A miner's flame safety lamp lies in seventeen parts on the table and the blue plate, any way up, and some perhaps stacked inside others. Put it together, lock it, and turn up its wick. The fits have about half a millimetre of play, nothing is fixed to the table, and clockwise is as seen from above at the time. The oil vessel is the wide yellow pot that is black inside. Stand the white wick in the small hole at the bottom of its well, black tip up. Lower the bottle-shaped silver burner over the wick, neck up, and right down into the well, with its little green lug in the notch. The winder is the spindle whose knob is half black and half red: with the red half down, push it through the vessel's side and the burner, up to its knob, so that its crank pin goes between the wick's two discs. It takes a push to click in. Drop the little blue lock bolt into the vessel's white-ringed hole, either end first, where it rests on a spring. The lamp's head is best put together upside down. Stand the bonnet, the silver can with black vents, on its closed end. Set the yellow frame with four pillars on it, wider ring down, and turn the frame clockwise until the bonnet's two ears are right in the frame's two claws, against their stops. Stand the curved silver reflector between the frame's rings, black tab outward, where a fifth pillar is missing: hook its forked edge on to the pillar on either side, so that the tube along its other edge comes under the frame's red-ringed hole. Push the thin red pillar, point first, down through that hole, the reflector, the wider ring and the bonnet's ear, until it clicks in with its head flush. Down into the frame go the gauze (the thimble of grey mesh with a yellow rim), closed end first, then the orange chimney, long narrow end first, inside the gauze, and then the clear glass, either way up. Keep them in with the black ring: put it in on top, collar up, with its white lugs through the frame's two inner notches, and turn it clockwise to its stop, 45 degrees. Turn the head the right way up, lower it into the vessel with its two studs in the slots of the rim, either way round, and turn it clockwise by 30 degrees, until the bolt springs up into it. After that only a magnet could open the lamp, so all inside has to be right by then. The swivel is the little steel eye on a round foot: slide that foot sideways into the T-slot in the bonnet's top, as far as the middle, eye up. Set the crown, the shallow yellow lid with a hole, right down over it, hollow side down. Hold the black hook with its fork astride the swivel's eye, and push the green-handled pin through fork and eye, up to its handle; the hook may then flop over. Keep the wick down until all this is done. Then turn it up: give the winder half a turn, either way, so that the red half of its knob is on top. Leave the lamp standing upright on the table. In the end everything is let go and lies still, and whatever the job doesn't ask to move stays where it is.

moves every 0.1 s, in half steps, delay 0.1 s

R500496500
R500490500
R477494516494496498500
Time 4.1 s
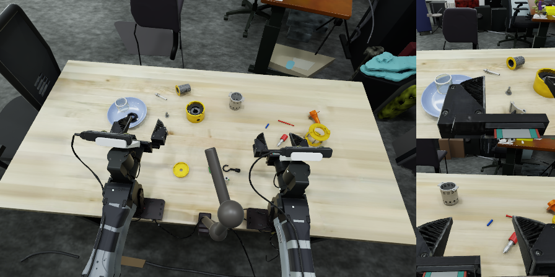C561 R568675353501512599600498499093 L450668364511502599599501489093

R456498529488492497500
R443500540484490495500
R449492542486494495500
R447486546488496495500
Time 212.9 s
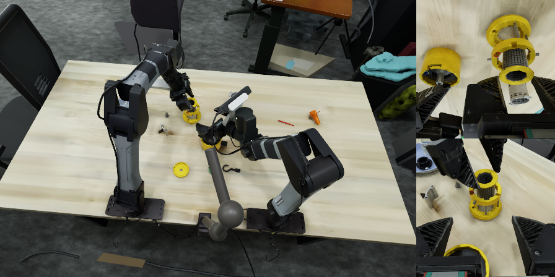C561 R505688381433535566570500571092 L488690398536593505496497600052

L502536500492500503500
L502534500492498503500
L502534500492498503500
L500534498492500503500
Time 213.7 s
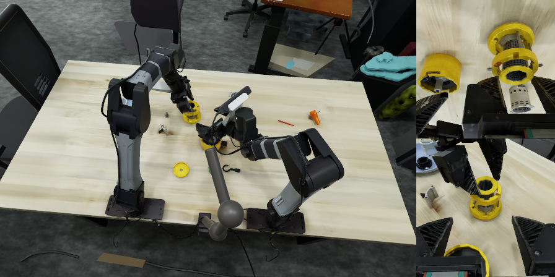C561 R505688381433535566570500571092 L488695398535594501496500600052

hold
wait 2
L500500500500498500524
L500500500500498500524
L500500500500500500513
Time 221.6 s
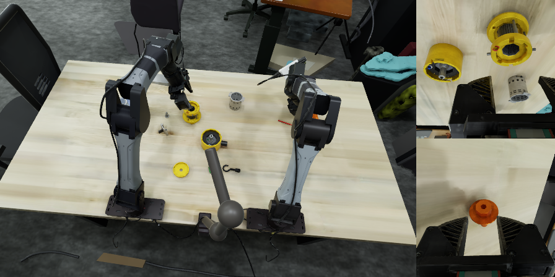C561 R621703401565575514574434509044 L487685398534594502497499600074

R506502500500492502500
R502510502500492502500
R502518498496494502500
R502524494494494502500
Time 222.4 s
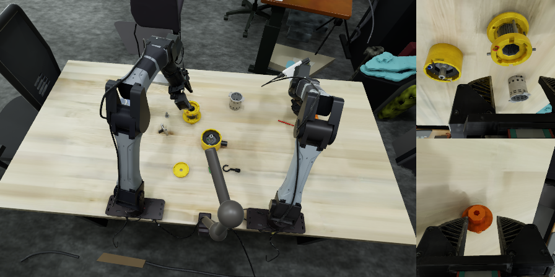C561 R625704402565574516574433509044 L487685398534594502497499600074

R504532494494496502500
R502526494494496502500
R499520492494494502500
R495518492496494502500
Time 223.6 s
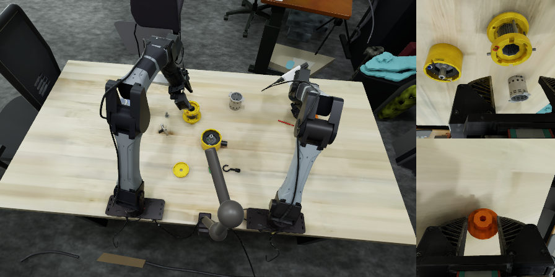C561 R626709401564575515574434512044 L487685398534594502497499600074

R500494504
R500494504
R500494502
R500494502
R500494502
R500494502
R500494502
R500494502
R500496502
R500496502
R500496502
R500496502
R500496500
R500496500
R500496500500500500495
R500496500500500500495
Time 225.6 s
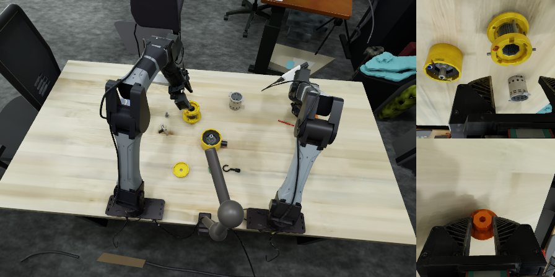C561 R626709401564575515574434512030 L487685398534594502497499600074

R500496500500500500490
R500498502502500500490
R500498502502500500495
R503486512504500500495 L501494492500502502500
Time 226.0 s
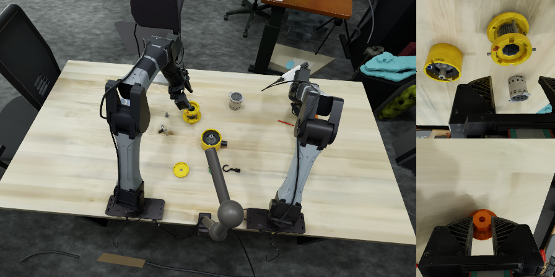C561 R626709401564575515574434512027 L487685398534594502497499600074

R506474522508500499495 L505490484502504504500
R506474522510500499505 L503490480515516509500
R505478520508500497500 L498490478527526512500
R505486512 L496482476537536513500
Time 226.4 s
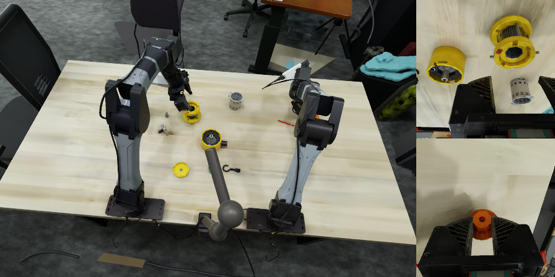C561 R626708402564575516574434511027 L486687397532595501499499600074

R505486512 L494472476541540513500
R505456510508502497500 L493472480537536513500
R505428510510502497500 L493480482531530512500
R505402508512502497500 L495484484527528512500
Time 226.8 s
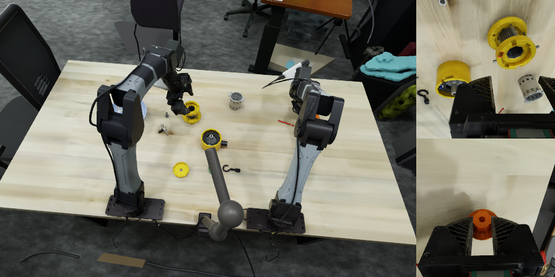C561 R626706402564575516574434512027 L486686394529595513515482597074

R505406512514502495500 L497486486521522510500
R505404510514502497500 L499482486523522510500
R502408502508500497500 L499482488527524508500
R502406498506502498500 L497482484529526510500
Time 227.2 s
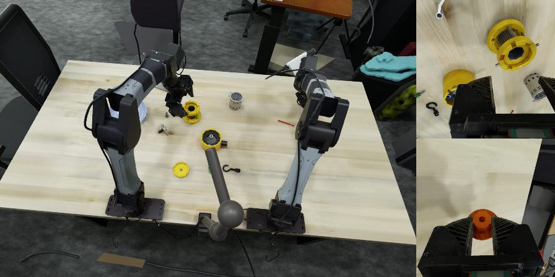C561 R626693403565574518574433510027 L485686393527595518526475593074

R502418504508502497500 L497480486525524508500
R493414509510500497500 L497482486525524510500
R482414507508498499500 L497484488527526510500
R475406508510496499500 L497484482529528512500
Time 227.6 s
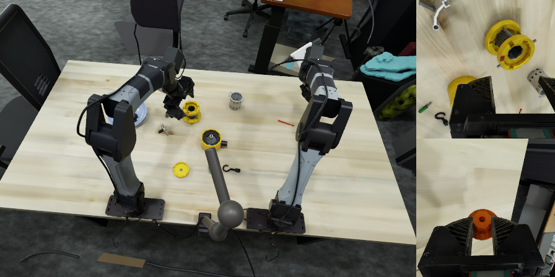C561 R626681402565574518574433510027 L485686391526593526536466587074

R477418514512496499500 L497482486525524510500
R449446510515490507500 L497482486525524510500
R424476504513486515500 L497484486529526510500
R409498495509482519500 L497486482529528512500
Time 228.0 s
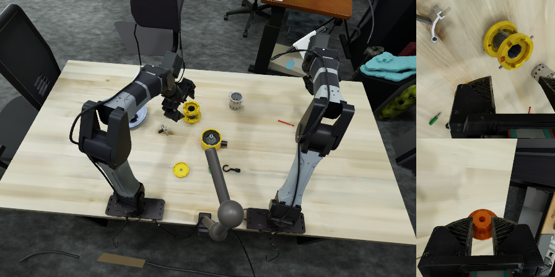C561 R623669402563574523574434509027 L484685390526591533546458578074

R400510497510480523500 L497484482529528512500
R398516502512480525500 L497484484529528512500
R394518502514480525500 L497488484529528512500
R420514502511486519500 L499488486523522510500
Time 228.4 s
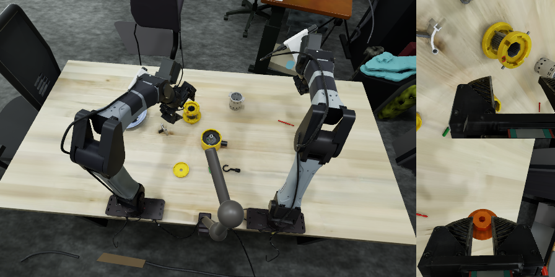C561 R609668401553578534579441512027 L484685388528587541557451566074

R418514500510486521500 L499488486523524510500
R416514500512484521500 L499486486525524512500
R400516499514480525500 L499486484529526512500
R418514500509484519500 L499486488523522510500
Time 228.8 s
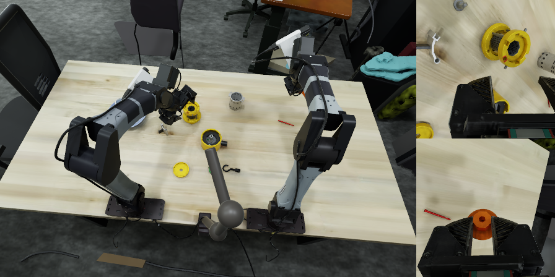C561 R598669401543580543584447515027 L483685387529584546565447555074

R416514498510484521500 L497488488523522508500
R412516499510484523500 L495488488525524508500
R397518496512480525500 L493488484527526508500
R418514498510484521500 L497486486520522505500
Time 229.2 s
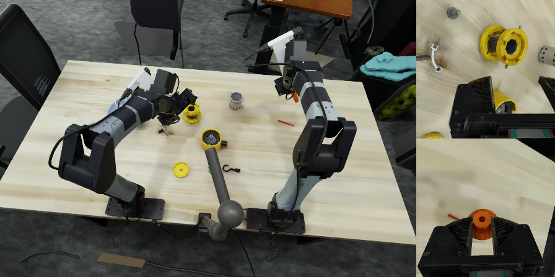C561 R586669401532579552587453518027 L483685386531580551572445543074

R417514494508484521500 L499488486520522505500
R411516495510484523500 L499492486525524506500
R395518494510480525500 L499494484527526508500
R415516494508484521500 L499492486521522506500
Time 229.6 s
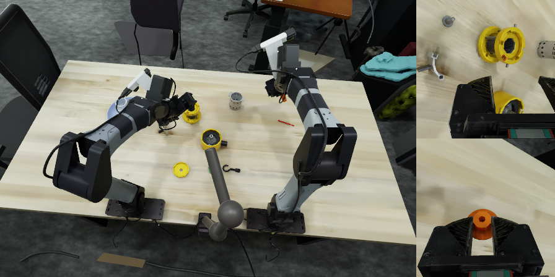C561 R574668401520578560589460522027 L482684385534576556577443530074

R417516492508484521500 L501494486521522506500
R413516492508482521500 L501494486525524506500
R397516490510480525500 L501496482527528508500
R417516490505484520500 L501496484521522508500
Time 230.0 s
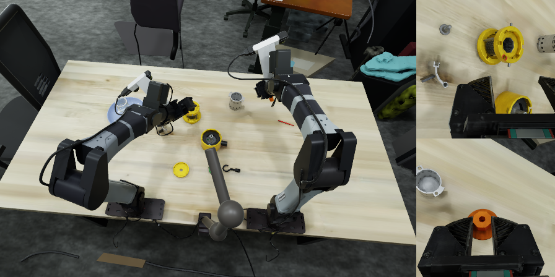C561 R562668401508574567590466527027 L482685383537571560581444517074

R417518488506484522500 L503496486523524508500
R413516490508482521500 L503496486525524508500
R397516488508478525500 L501498482527528508500
R419516486503482520500 L503496484521522506500
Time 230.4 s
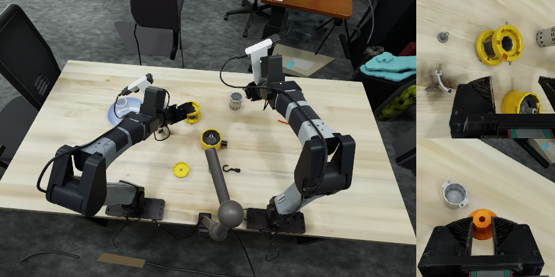C561 R550668401495569572591473532027 L481686382540567563584446504074

R419516486503484520500 L503496484523524506500
R413516488508482521500 L505496484525526506500
R397516486510478525500 L503500480527528508500
R420520482503482520500 L505498482523524508500
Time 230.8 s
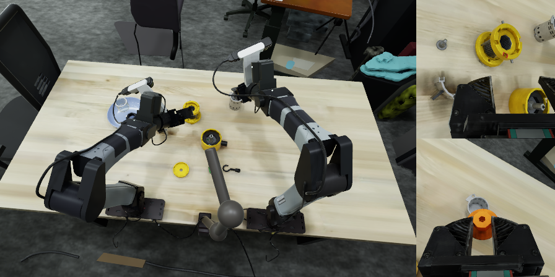C561 R538667402483562576590478538027 L481687381545562565585449490074

R424532482497484518500 L507496481523524508500
R419538486499484518500 L505494484525524506500
R403546487499480520500 L505498482527526508500
R419556484493482515500 L505498482523524506500
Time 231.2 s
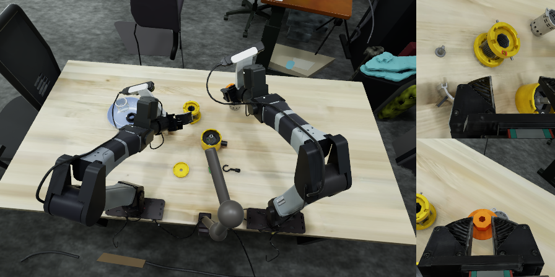C561 R527667401471555579588484544027 L480688380549557566586453478074

R419562484493482515500 L506498479523526508500
R411558487497482516500 L507496481527528508500
R398552483499478520500 L508498479529530508500
R422556482493482515500 L508498479523524506500
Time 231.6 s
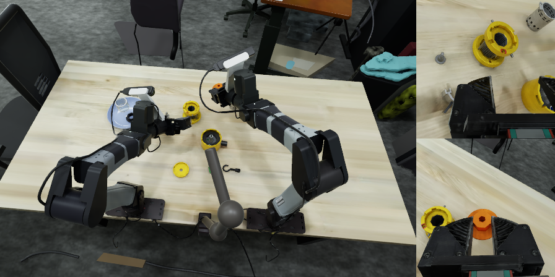C561 R514667401459546579586489550027 L480689378553553567584459465074

R424556480493482515500 L508508477519526507500
R414552482499482516500 L508514477519528509500
R398552479501478518500 L506522475521530510500
R422562478493482511500 L510522475515526507500
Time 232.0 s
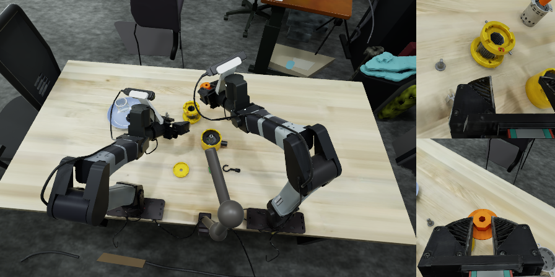C561 R502666401449535578582493557027 L480690377558549566582466453074

R441580484490484507500 L510516473519528507500
R451584492495488508500 L510506475523530506500
R451592492494488506500 L508506475525530508500
R461594485490488503500 L510504475519526507500
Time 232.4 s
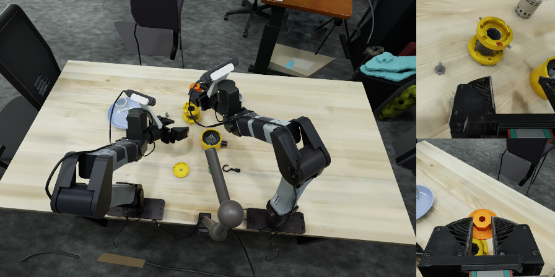C561 R493669401442527577579496561027 L479693375563546563577473443074

R473586484488492499500 L510500479520524505500
R483574485490494499500 L511494483520522505500
R485568485490494497500 L509496483518520503500
R487572485490496497500 L509496485516518503500
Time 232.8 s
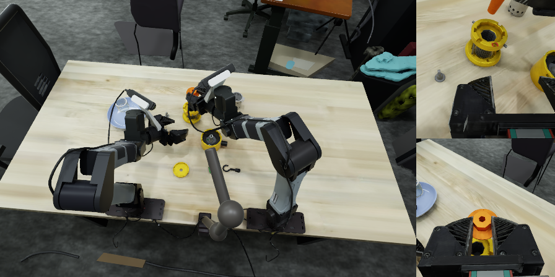C561 R491675402440526576578497563027 L479693375567542561573480434074

R489572485490496497500 L509496485514518503500
R489572485490496497500 L509496485514518503500
R489574485488496495500 L509492485516516503500
R489566485488496497500 L509492487514514501500
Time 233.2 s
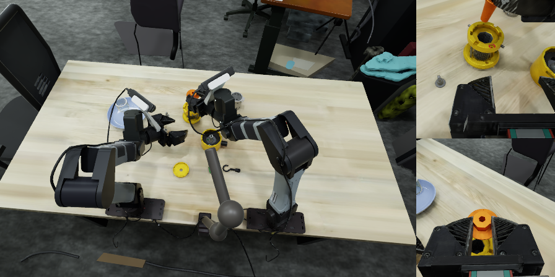C561 R491678402440526576578497563027 L479693374570540559569485429074

R489558485490496497500 L507496483522522504500
R489552485490496497500 L505500480531532508500
R491550485490496497500 L506502477527528508500
R489552485490496497500 L512496477520522505500
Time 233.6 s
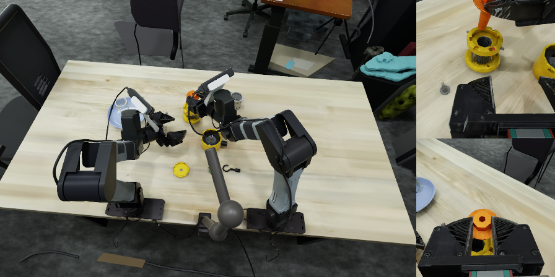C561 R491679402440526576578497563027 L479693374573537558564493424074

R489550485490496497500 L515492481514516501500
R491544487492496497500 L511496483508510499500
R495526490 L507498485506508500500
R498506496 L507498485504506500500
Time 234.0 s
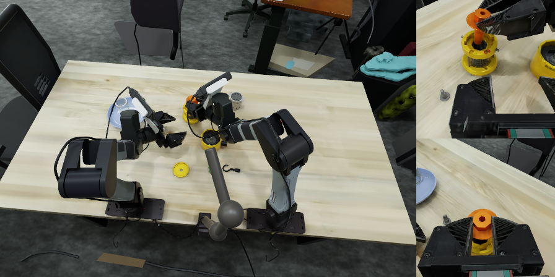C561 R490685400440530574577499564027 L479693373575535555560498420074

L505496490504506500500
L504496494
L502494498
L500496498
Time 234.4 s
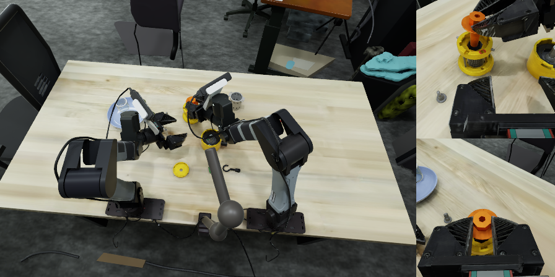C561 R490686400439531573577499564027 L480693372577535554558499418074

L500496500
hold
hold
hold
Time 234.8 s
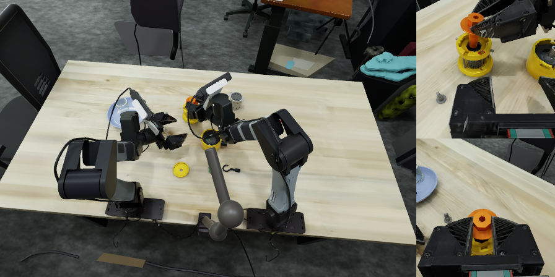C561 R490686399439530573577499564027 L480692372577534554557500418074

R494484506504500502500
R491470515508500503500
R489482515504500500500
R489498517498500498500
R491516515494500494500
R493524511491500493500
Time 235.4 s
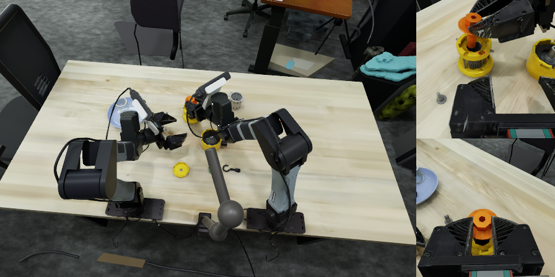C561 R489686400439531573577499564027 L480692372577534554557500418074

R495518508494500494500
R495508510498500496500
R495504510498500498500
R497504508498500496500
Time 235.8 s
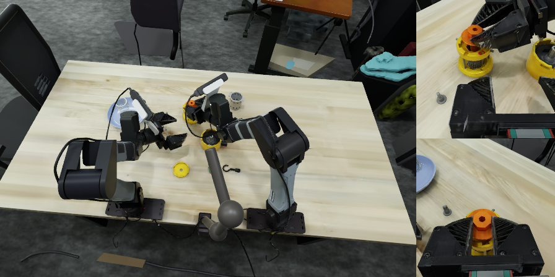C561 R489692400440538571576500565027 L480692372577534554557500418074

R497504508
R495502508500500498500
R495504508498500498500
R497504508
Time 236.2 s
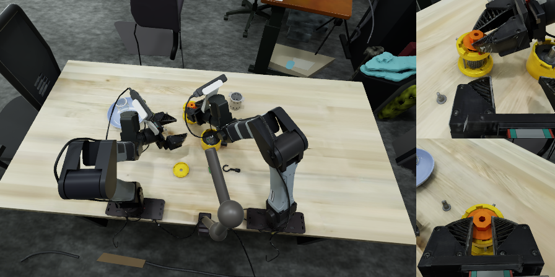C561 R489694399441540570576501565027 L480692372577534554557500418074

R497500508
R497498508
R497498508
R497496508
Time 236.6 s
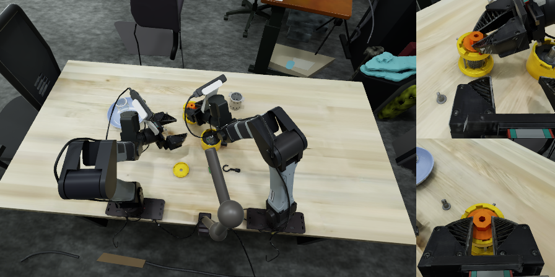C561 R489695399441541569576501565027 L480692372577534554557500418074

R497496508
R497496508
R497496508
R498496506
R498496504
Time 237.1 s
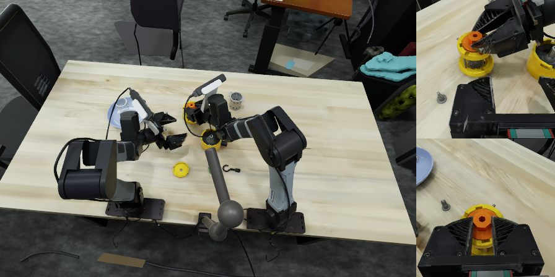C561 R489695400441541569576501565027 L480692372577534554557500418074

R500494502
R500496502
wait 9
R500498502498502502500
R500498502494504504500
R500504500494504504500
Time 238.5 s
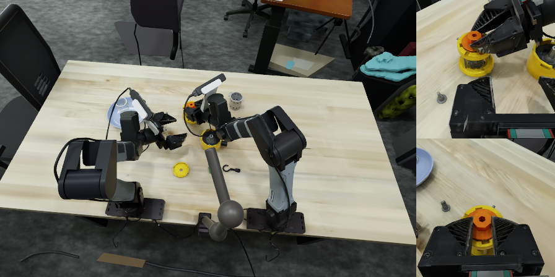C561 R488695400441541569576501565027 L480692372577534554557500418074

R502510500494504502500
R502516498494504500500
R502520498494502500500
R502524498494502498500
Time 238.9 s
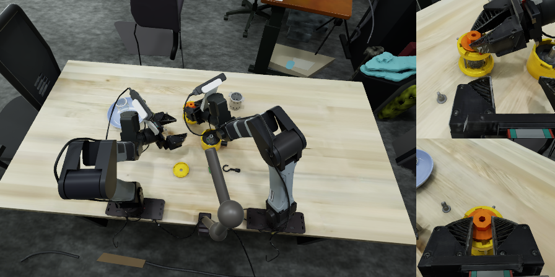C561 R488695400441542569577503564027 L480692372577534554557500418074

R502526498492502499500
R504526498494502498500
R504526496494502498500
R504514496494502500500
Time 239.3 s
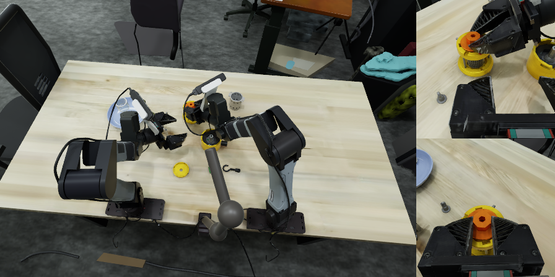C561 R488695401441542569577503564027 L480692372577534554557500418074

R504504498496502500500
R504504498
R504504498
R504504496
R504504496
R504504496
R504504496
R504504496
hold
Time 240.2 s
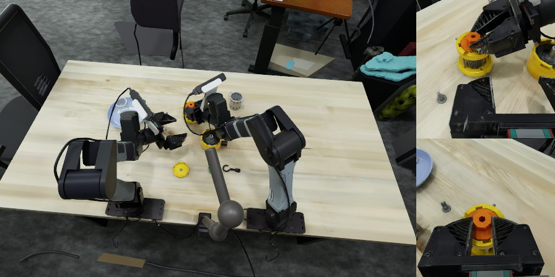C561 R488696400441543569577504564027 L480692372577534554557500418074

hold
hold
hold
R500498498502500502514
R500498500502500502512
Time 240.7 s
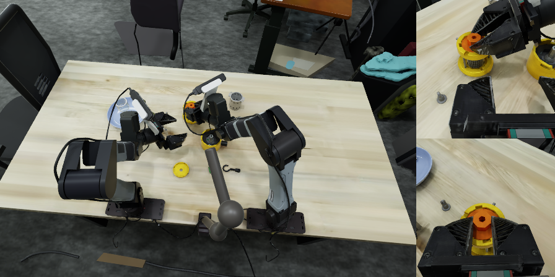C561 R488696400441543569577504563029 L480692372577534554557500418074

R500500498500500500507
hold
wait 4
R510494495
R519488491502498500500
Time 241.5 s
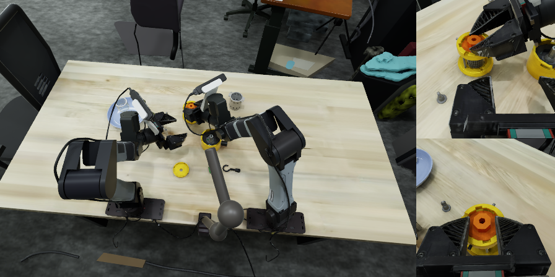C561 R488696400441542569577504563039 L480692372577534554557500418074

R527472484
R531458484502498500500
R546438469
R561426457504502500500
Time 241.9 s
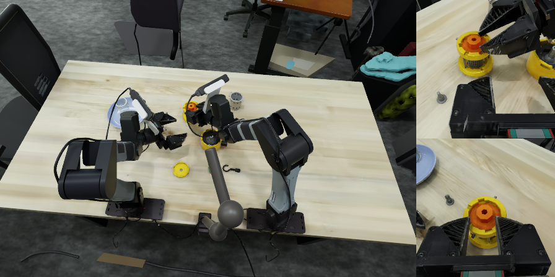C561 R491693395441544568577505564039 L480692372577534554557500418074

R578450476504518500500
R585476504504532500500
R571506517500530498500
R582522526496540496535
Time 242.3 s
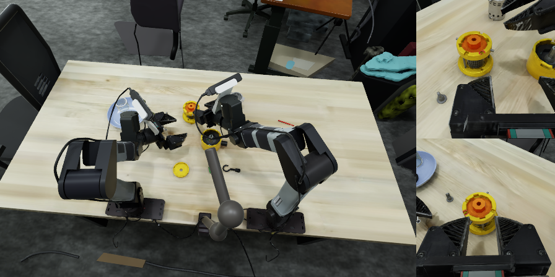C561 R501685390445543572581504559039 L480692372577534554557500418074

R591516531498548498535
R578508530500542498517
R580522530496542496500
R580536528494542494500
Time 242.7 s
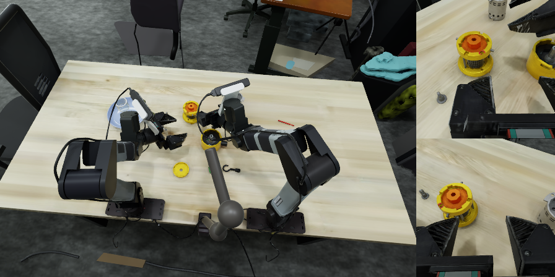C561 R510688391460546579590504544073 L480692372577534554557500418074

R580546524492540495500
R587534534494546496500
R592520545496552498500
R604524546496556496500
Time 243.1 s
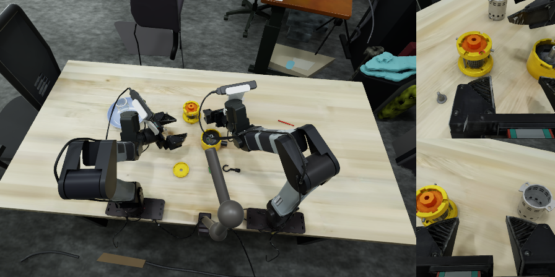C561 R520691394475548584596503527073 L480692372577534554557500418074

R608522546498560496500
R598522555500554498500
R585524558500546498500
R572524557500538498500
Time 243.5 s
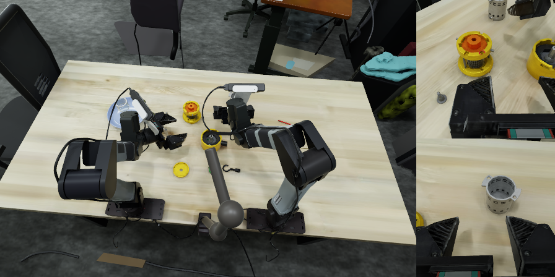C561 R533695399497551586600501502073 L480692372577534554557500418074

R551516542502528498500
R531520538502518498500
R517522537502510500500
R513524537502506500500
